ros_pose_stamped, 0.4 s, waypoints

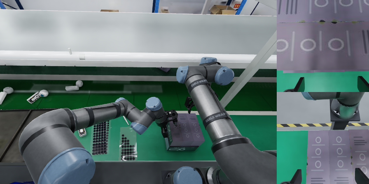R 324 -422 276, -42 0 -91, 0 100 0, 88. L 295 -263 123, 0 -37 -93, -100 1 0, 87. Camera -96 -56 932, 67 -3 -75, -1 -100 2
right_pose: {position: {x: 0.3237, y: -0.4221, z: 0.2760}, orientation: {x: -0.002, y: -0.976, z: -0.001, w: 0.216}}
right_gripper: {position: 0.0876}
left_pose: {position: {x: 0.2953, y: -0.2627, z: 0.1228}, orientation: {x: 0.691, y: -0.697, z: 0.134, w: 0.134}}
left_gripper: {position: 0.0869}

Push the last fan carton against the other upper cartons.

right_pose: {position: {x: 0.3236, y: -0.4219, z: 0.2759}, orientation: {x: -0.002, y: -0.976, z: -0.001, w: 0.216}}
left_pose: {position: {x: 0.2950, y: -0.2419, z: 0.2166}, orientation: {x: 0.692, y: -0.697, z: 0.135, w: 0.135}}
left_gripper: {position: 0.0876}
